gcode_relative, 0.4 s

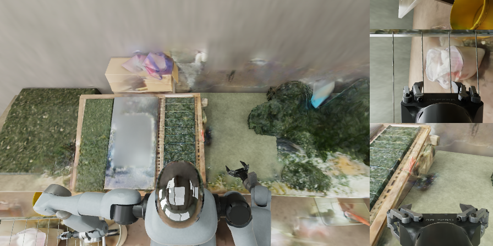R 312 -329 170, 80 25 -55, 30 -95 1, 102. L -98 734 -4, -10 88 -47, 12 -46 -88, 64. Camera -111 -11 1305, 54 0 -84, 0 -100 0

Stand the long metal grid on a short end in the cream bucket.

T2 G91 G1 X-6.3 Y1.6 Z-7.9 A3.9 B0.9 C2.7 S23.0
